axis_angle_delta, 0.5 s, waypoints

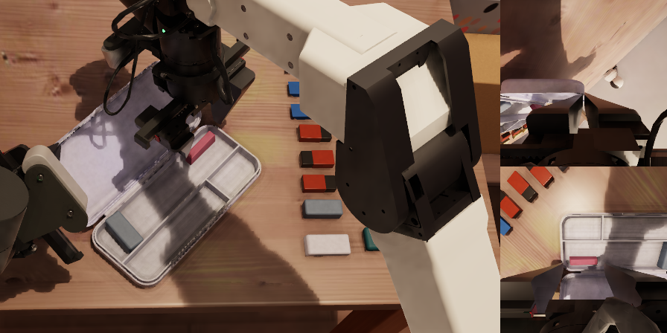R 354 -60 45, -10 -13 -99, -74 68 -2, 58. L 311 98 74, 84 -28 -46, 53 57 63, 2. Camera -22 4 696, 45 -16 -88, -6 -99 15

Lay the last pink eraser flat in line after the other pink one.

right position: -0.2 0.2 -1.8; rotation: -0.01 0.88 0.47 0.8; gripper: 5.7
left position: 0.0 0.0 0.0; rotation: -0.11 -0.80 -0.59 0.1; gripper: 0.0
